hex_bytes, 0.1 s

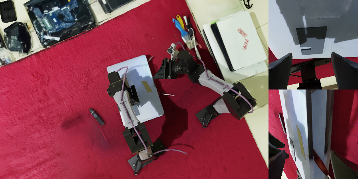R 107 1377 220, -84 54 6, 54 83 13, 72. L -34 1383 62, 22 96 -14, 93 -17 34, 64. Camera 1461, -1 99 11, 100 1 0

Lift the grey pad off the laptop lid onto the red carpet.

7F17FF80E8077F88142F680080080080080080047F
